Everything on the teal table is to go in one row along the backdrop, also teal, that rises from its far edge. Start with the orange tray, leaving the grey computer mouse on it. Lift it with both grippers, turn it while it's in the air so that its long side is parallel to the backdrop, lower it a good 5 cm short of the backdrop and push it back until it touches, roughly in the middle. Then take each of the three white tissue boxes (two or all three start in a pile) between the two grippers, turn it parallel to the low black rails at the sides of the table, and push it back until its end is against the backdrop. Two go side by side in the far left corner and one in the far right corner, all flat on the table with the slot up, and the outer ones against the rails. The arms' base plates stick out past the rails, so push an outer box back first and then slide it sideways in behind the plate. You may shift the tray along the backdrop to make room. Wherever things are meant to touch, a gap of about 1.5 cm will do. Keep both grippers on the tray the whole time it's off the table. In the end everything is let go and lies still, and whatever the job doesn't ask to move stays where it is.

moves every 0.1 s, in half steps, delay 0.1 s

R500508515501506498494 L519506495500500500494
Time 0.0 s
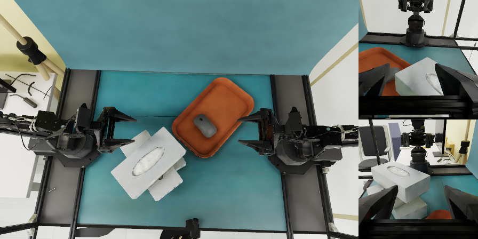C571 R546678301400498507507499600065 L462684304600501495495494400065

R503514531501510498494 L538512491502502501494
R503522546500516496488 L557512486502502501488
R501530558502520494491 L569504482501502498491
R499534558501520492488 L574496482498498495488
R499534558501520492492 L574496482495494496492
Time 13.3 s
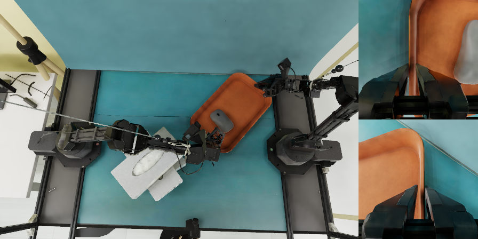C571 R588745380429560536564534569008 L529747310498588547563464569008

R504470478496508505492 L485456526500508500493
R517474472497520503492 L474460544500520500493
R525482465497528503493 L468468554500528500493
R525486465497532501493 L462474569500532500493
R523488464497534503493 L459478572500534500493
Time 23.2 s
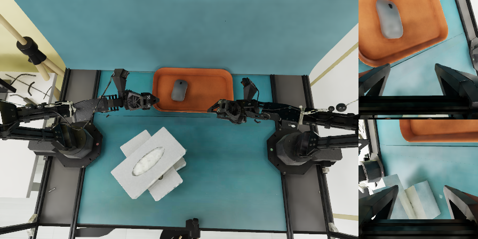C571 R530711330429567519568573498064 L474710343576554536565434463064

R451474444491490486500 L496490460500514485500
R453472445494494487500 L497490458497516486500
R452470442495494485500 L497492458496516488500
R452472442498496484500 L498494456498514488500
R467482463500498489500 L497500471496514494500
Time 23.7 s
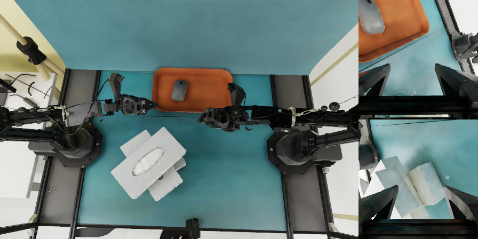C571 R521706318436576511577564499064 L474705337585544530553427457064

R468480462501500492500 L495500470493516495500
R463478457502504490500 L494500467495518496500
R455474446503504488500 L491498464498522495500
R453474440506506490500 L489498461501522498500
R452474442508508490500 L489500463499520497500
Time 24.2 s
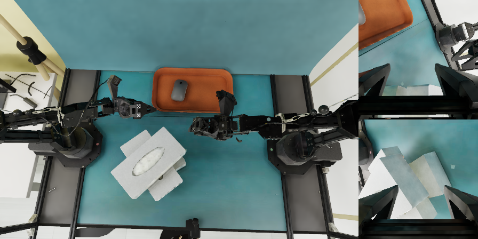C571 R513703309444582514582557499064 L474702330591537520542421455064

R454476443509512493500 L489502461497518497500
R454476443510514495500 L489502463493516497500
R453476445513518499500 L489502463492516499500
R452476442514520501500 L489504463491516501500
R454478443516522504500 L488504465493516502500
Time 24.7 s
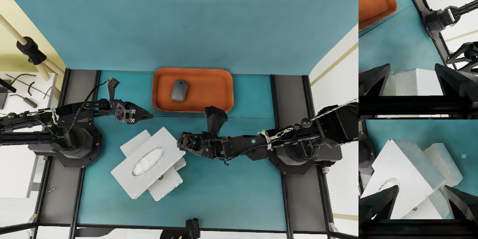C571 R503699297450583526585553494064 L472698323594533506532419451064

R456478444515522506500 L486504464492516503500
R457478446515524510500 L484506464492518503500
R458482449515526512500 L486508464493518506500
R462482450514526514500 L486504464493516508500
R466482456511524515500 L486504464493516508500
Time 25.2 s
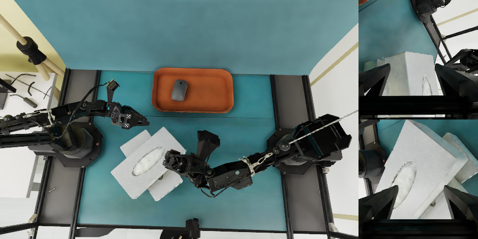C571 R494698285453577544580558486064 L470697316594533492525417451064

R472484463511522515500 L488502465493518508500
R474484468509522516500 L490498466494518509500
R479484472507520516500 L489496468494516510500
R482484474507518516500 L489496468496516511500
R484486476505516515500 L488498465497518512500
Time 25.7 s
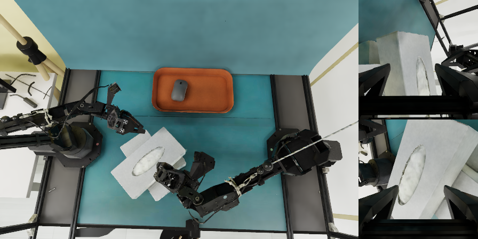C571 R488698278454569557572566479064 L467696308590539479524417450064

R485486477504514517500 L489498463497518514500
R488486480502512516500 L487500463498518516500
R492486482503512514500 L487500463498518516500
R493486486502512512500 L487500463499520519500
R494486487502510512500 L487500463499520519500
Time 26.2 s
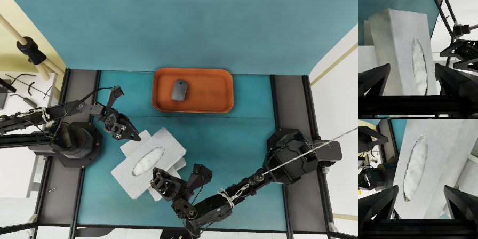C571 R485699274455563563565572475064 L463696302581548467526419447064

R497484490500506511500 L493502474499512514500
R497484490500506511500 L496506477499510514500
R498482493500508511500 L496506477499510514500
R499484491501508509500 L496506477499512514500
R500482494499506508500 L497506481500508511500
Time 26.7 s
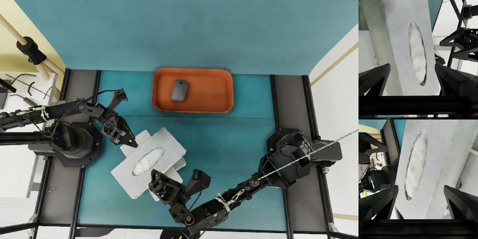C571 R483700272455560566560575473064 L461696297572557460529423443064

R498482493499504508500 L498506482500508511500
R499482491499504508500 L499506480499508513500
R499482491500506511500 L498506478499508514500
R502482490501506509500 L498506482497506512500
R503480493499504508500 L501504487498504506500
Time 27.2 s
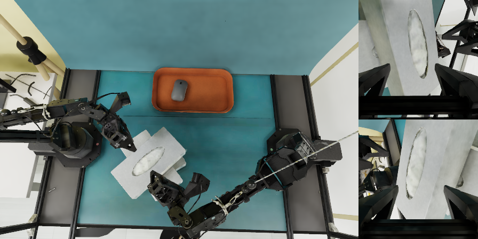C571 R482700271455558568558577473064 L460696294564563457532427440064

R504480495498502506500 L503504493
R503478497498502506500 L503502493
R503478499498502506500 L505502493
R503480497 L505502493
R503482497 L504502495
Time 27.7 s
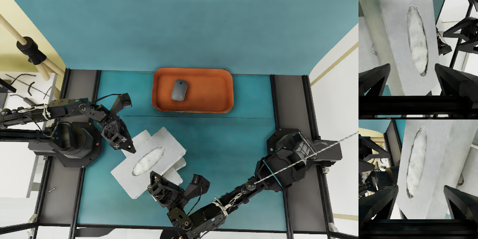C571 R482700271455557569557578472064 L459697293563564456532427439064

R503486497
R503488499
R501488503
R502490501
R502490501
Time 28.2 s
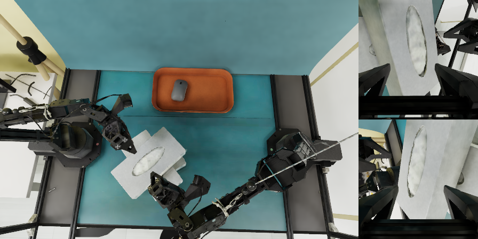C571 R483699270455557569556578472064 L460697292563564455532427440064

R502494501
R500496500
hold
hold
hold
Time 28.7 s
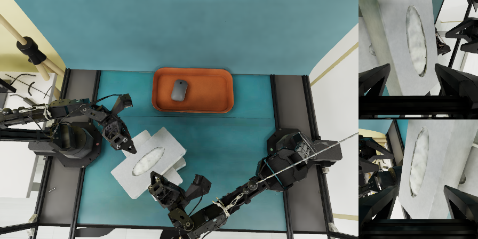C571 R483698271455557569555578471064 L460697292563564455532427440064

R496524509 L497528497501502503500
R492548516501502498500 L494556493
R490574520504502495500 L495568490
R489590522506502491500 L496570488
R486582529506502491500 L501552486
R486560531504502491500 L504536484
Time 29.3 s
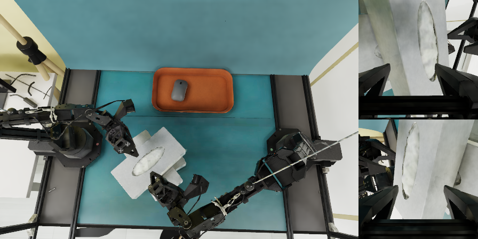C571 R481705271454557568554579471064 L461706291563564455532427440064

R482534540504506495500 L507514481
R482520547503508497500 L507502481500504500500
R479514558503508497500 L506494485
R479508565505510498500 L505488487499502497500
R478496577504512500500 L504480489
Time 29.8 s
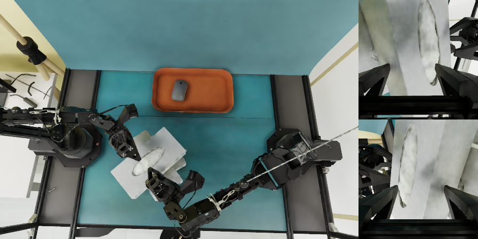C571 R479708275455557569554579470065 L462708288562565455532427440065

R476484587506512502500 L506470490498502495500
R476454598505508504500 L502452501498498495500
R474424608503506508500 L495434513498494493500
R470422630503504508500 L487430527500490494500
R469434643505502504500 L479436537500486496500
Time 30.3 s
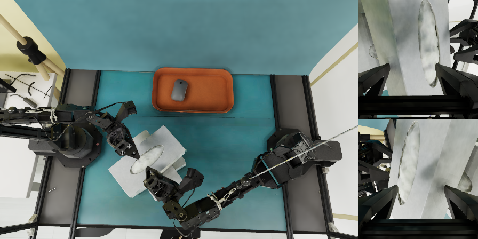C571 R477700277451557566555579473065 L461701291563565458535428440065

R466462652506500502500 L470458542501484498500
R467482655506498500500 L466476542500484500500
R467492655506496502500 L465490544499484502500
R468498651506494500500 L463498544497484501500
R469498649506492500500 L464500542496484500500
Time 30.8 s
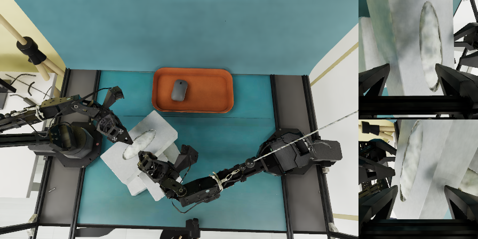C571 R471695289443556560556580479065 L454697301567567468544430444065

R469498645506492500500 L464498542498484499500
R471496639506492502500 L467498541496484500500
R472494635506490502500 L469496540496484499500
R472496631506490502500 L469498540496484499500
R472492626505488504500 L470496538496484499500
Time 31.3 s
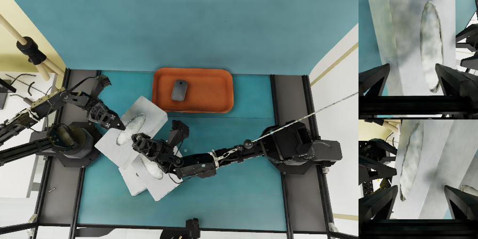C571 R464696304435555552559580489065 L446698314569570480554432449065

R471498622503488503500 L473496537494486498500
R471498617503488503500 L475494537495486496500
R467504612503488503500 L478490539495486496500
R463508606503486503500 L479488541498486495500
R460514602501486503500 L481484544500486496500
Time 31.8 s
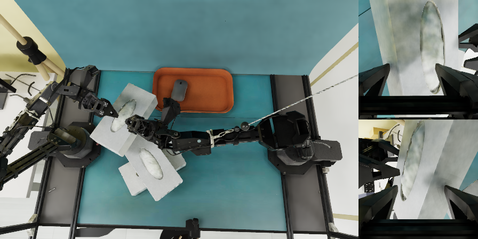C571 R457695318428554543559581498065 L438699325569572490562434457065

R460516600501486503500 L482482547500486496500
R460516592499484504500 L484482545500486494500
R459510587500484504500 L485482544499486491500
R458506580499484508500 L486486542499488491500
R458508574497482507500 L488488542497490490500
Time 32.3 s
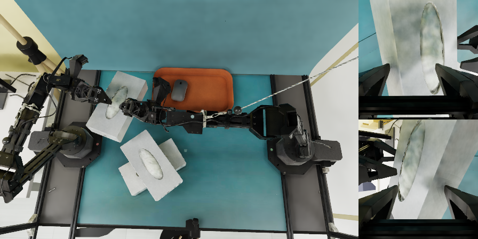C571 R450697332423554533560580508065 L430698337568574502570437466065

R458510569497482507500 L490492541497490490500
R457510565498484510500 L490496541497488490500
R456518556498484510500 L493506538499490491500
R456522547498482510500 L494516536497490490500
R457528539496484509500 L496528531497492490500
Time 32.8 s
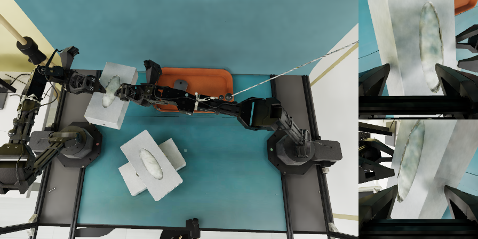C571 R443700347419554523558580516065 L423701349566575511574438475065

R457532528494484509500 L501538524495492490500
R461534512496484509500 L506542517495494490500
R463532501496486511500 L510540513495496490500
R471540486496490509500 L516540502495500490500
R476544473495492507500 L519540495495502490500
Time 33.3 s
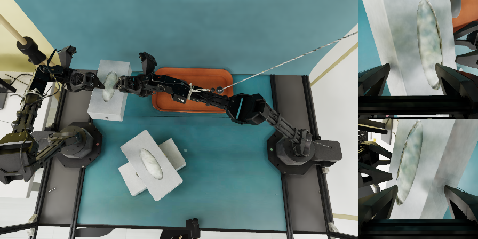C571 R439710358417554516556580520065 L419710356564575516577438482065

R477542465496494509500 L521540489497504490500
R479542461496494509500 L522542487497504490500
R481542462496496509500 L523542485497502492500
R481542460497496507500 L523540485495504491500
R480526458497496507500 L524528484495504491500
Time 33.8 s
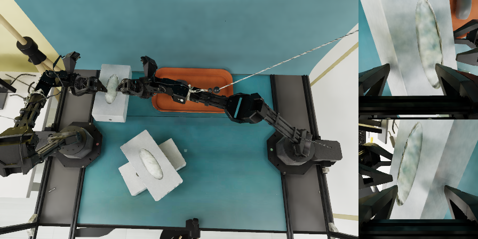C571 R438719359416553514555581521065 L418719357564575517577438483065

R482524458498496506500 L524524482497506492500
R482524458498496506500 L524524482497506492500
R480524458497494507500 L524524482497506492500
R480520458498494506500 L522518483497506492500
R480516458498496506500 L524514484497506492500
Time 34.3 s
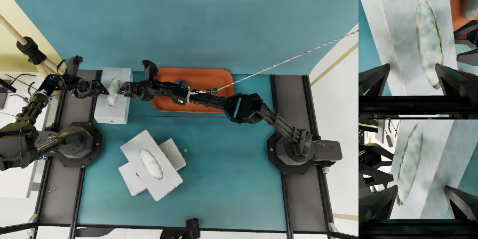C571 R439725359416552514554582521065 L418725357564575517577438483065

R481514460498496506500 L524514484497506492500
R481516460498496506500 L524516482497506492500
R481518456498496506500 L524516482497506492500
R480512458498496506500 L523512481496506494500
R480506458498496506500 L523506481496506494500
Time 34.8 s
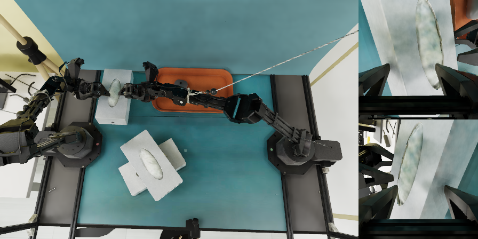C571 R439728359416552514554582521065 L418728357564575517577438483065

R481502456498496506500 L523502479495506491500
R481500456498496506500 L524500482497506492500
R482500458500496506500 L525500480497506492500
R481498456498494506500 L523500479495506491500
R481498456498494506500 L523498481497506492500
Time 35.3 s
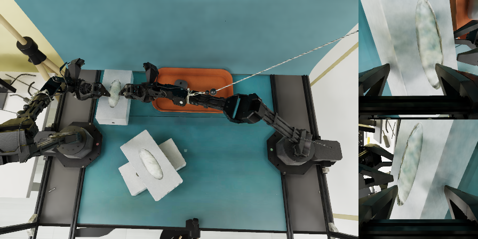C571 R439729359415551514553582520065 L419729357564575517577439483065

R480496458498496506500 L523498481497506492500
R481498456499496504500 L523498481497508492500
R481494456498496506500 L523498481497506492500
R481496456499496504500 L523498481497506492500
R481496456498494506500 L523498481497506492500
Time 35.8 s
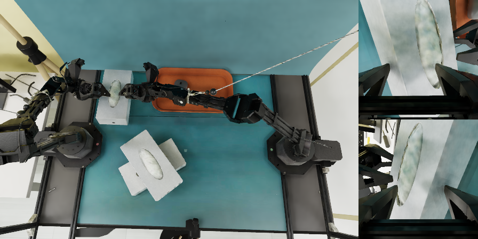C571 R439729360416552514554582520065 L419729357564575517577438483065

R480508451500496506500 L520518476494508493500
R481522450 L517536474496508494500
R483536446499498504500 L515548474496506494500
R483540450 L512548475496504494500
R483534467501498503500 L512536492496502494500
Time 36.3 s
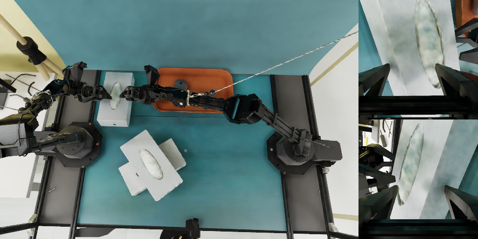C571 R439734358415551515553582520065 L419735356564575516577439481065

R486526486503498503500 L512522509498502495500
R486512507507498503500 L515510527
R486498529511500504500 L515498545501504496500
R491500535511500504500 L518494546
R492500531509500504500 L518492542501506496500
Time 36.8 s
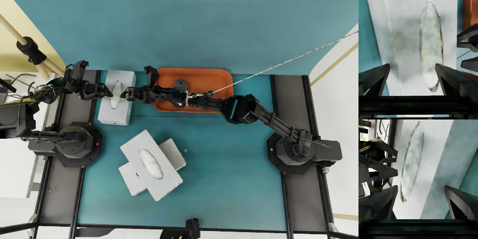C571 R438737363416551518554581525065 L418739363564575517577438482065

R494500526507500503500 L514492531
R498500523 L509490525501504498500
R504496517 L502494516499502497500
R512490520 L495496513501500498500
R520464521500504504500 L493484506502498505494
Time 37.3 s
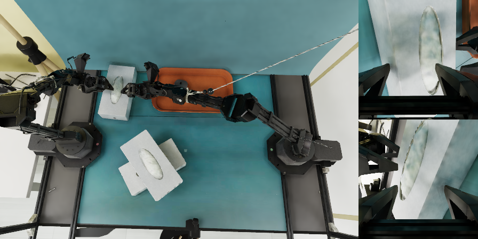C571 R439737367415550518553580529065 L418739370564575516576438481065

R529438520500506504500 L490472503503496510494
R538414513502506505500 L497454501504494517486
R547414506 L509444499506496524489
R555436487500504500500 L534454496507498526486
R558458473497502497500 L548468498508498524491
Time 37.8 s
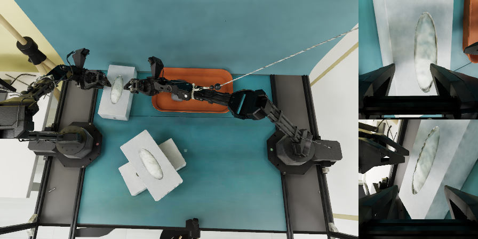C571 R446724366415549520553580529065 L420731370553583519585449487046

R559476461498502493500 L562486496506500522488
R557486454499500491500 L565496498506498522492
R554492446499500491500 L567500499506498522489
R555494447497500490500 L567504499505498521492
R558494452499502491500 L567504499505500521489
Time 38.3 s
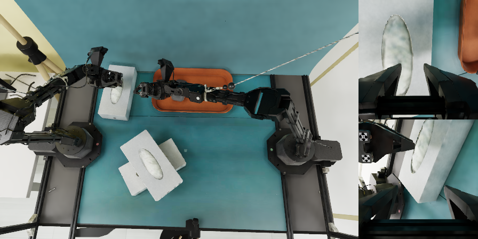C571 R457721358418555519558576529065 L433730369540589521592461490029

R560496457500502489500 L565504498504500523492
R558496456500502489500 L565502500506500522489
R558500456500500489500 L565502498506500522492
R556502456500500489500 L560504500505500521491
R558506456498500488500 L556504499504500523495
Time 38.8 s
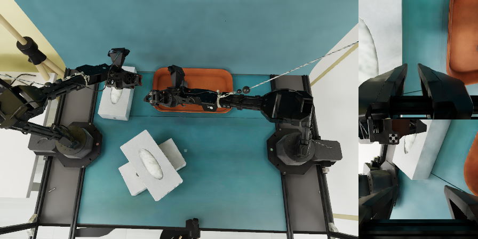C571 R470718347423561520564572528065 L450732369523595523597478493010

R547506463499500491500 L539514500505498521500
R540508470499500491500 L525522501505498521500
R524510484500500494500 L503538503505496521500
R516514491 L488544504505496521500
R508516497 L476542501503498519500
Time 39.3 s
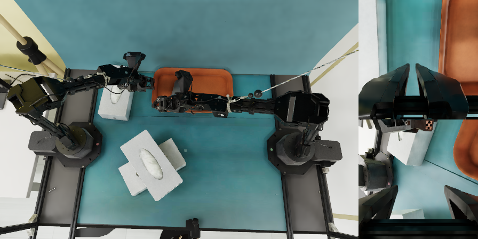C571 R477717342426564520567568529065 L456740368507597524600493496007

R505516498 L468538500502500516500
R503516497 L457526500500498511500
R503514497 L450514502500498506500
R503512499 L446502507501496503500
R503510499 L444492512
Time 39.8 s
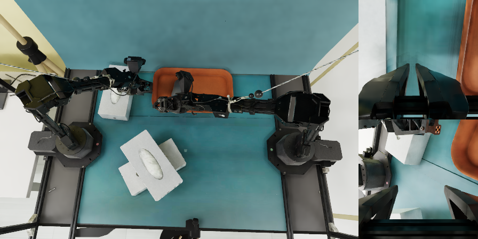C571 R478718342426564520567568529065 L451746368501597524600500497007

R500508500 L444488510
R500506500 L444490510
R499506502 L451492509
R500506500 L457492505
R500504500 L462492504
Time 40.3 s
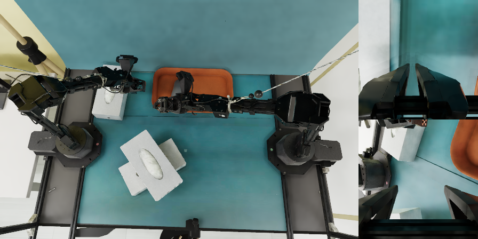C571 R478718342426564520567568529065 L443745370501597524600499498007

R500504500 L463494501
R500504500 L465496501
R500506500 L465496501
R500504500 L463496501
L466496499
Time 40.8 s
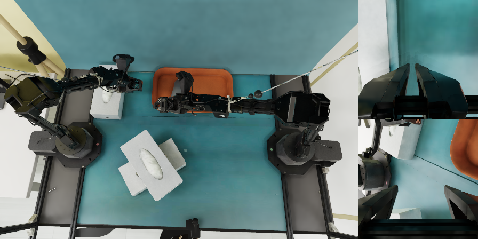C571 R478718342426565520567568529065 L440745371502597524600499498007

L472496500
L474498500
L476496501
L476496501
L474498500
L477500499
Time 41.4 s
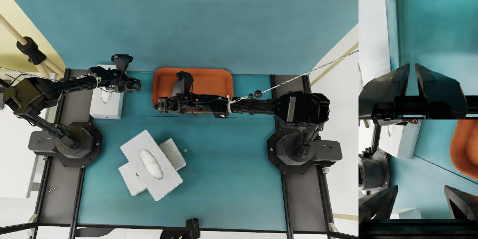C571 R478718341426565520567568529065 L439744371503597525600498497006

L478500500
L478500500
L478500500
R489494500 L481476482503508508500
R476490501499502497500 L484452466507518514500
R474484500 L488456465506520513500
R474470494 L496450460506522511509
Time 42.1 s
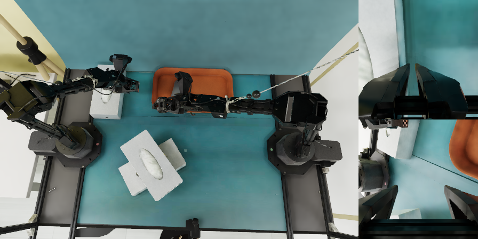C571 R476719341428566519569567526065 L437740368499596527600503493006

R476458490 L494442455508524512509
R472450489 L498432445510528513505
R479454487501496503500 L497430443511530515509
R485458483501494503500 L495432442511530515509
R490462483502492501500 L492436443511530515505
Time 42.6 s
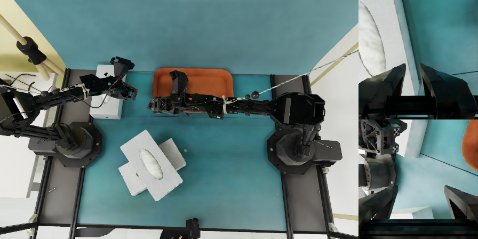C571 R473714339428567519569567527065 L437728358496595532596512475021

R493460480502492501500 L495438442511532515509
R496460477503490503500 L495438442511532515508
R499460480502492505500 L496448451509528514505
R501458477502490505500 L501448455513532516509
R505460472501488503500 L501446453515536517509
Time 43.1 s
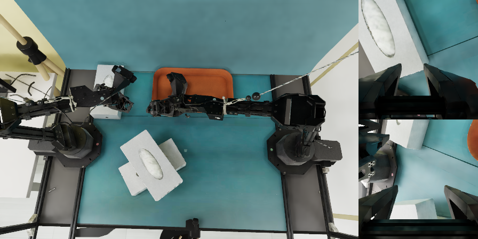C571 R472712334428568514569566531065 L435715344493591540585527455035

R506464468502488501500 L505444448517540517513
R508464464501488503500 L505446448517540517508
R509470465499488502500 L507450449516540519512
R511472466500488500500 L507452449516540519509
R511472468500488500500 L511456446516542519512
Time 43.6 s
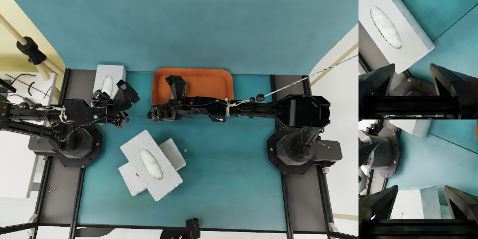C571 R473710328429570508567565535065 L435707333493587550565542436052

R509476465500488500500 L509458445517540517507
R510474463500488500500 L512460442517540517506
R510476463500488500500 L515464441517540517500
R510476463501488503500 L517470440516540519500
R509480465501488503500 L517476440516540519500
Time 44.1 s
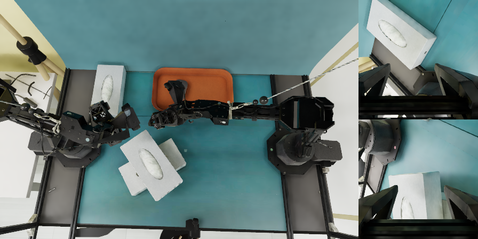C571 R475709320430572502566564540065 L437699321498580559536556425063

R509478465499488502500 L520480439516540519500
R509480465500488500500 L521484437516540519500
R510480463500486500500 L523490436517540517500
R510482463500486500500 L526494435517540517500
R512484464500488500500 L528498436517540517500
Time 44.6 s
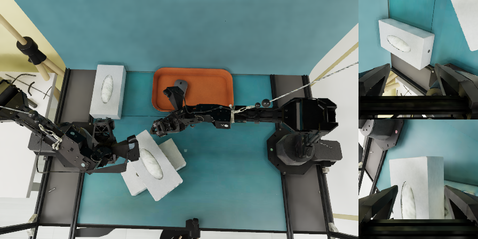C571 R476710312432573495563563545065 L441697307505574567502567425063

R511484466500488500500 L529502438517538517500
R510484463499488502500 L531508439517538517500
R510484463499488502500 L531510439515540517500
R509486465500488500500 L532514442515540517500
R509488465500486500500 L532518440513540516500
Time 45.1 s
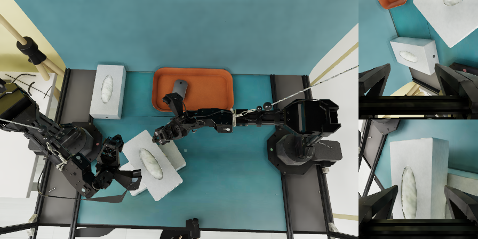C571 R478711305434574489561562550065 L446699294514569571469571437063

R511490466500486500500 L534522442514540514500
R511490466500488500500 L534524442514540514500
R509492465499488502500 L533526444513540516500
R509492465499488502500 L534528447513540516500
R507488477499490502500 L523516464508526507500
